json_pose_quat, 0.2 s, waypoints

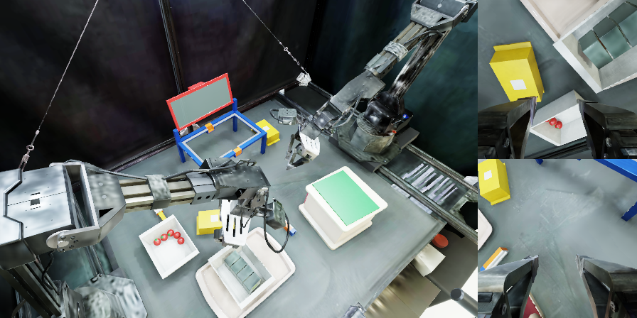R 66 -142 92, 19 49 -85, 71 -67 -23, 46. L 4 140 103, 21 28 -94, -79 61 1, 46. Camera -246 265 681, 53 -38 -76, -59 -81 0
{"right": {"position": [0.066, -0.142, 0.092], "rotation": [0.202, -0.894, -0.353, -0.188], "gripper": 0.046}, "left": {"position": [0.004, 0.140, 0.103], "rotation": [0.157, -0.433, 0.884, 0.081], "gripper": 0.046}}

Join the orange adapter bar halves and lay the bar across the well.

{"right": {"position": [0.047, -0.119, 0.089], "rotation": [0.171, -0.928, -0.304, -0.134]}, "left": {"position": [0.024, 0.151, 0.097], "rotation": [0.145, -0.515, 0.840, 0.093], "gripper": 0.047}}
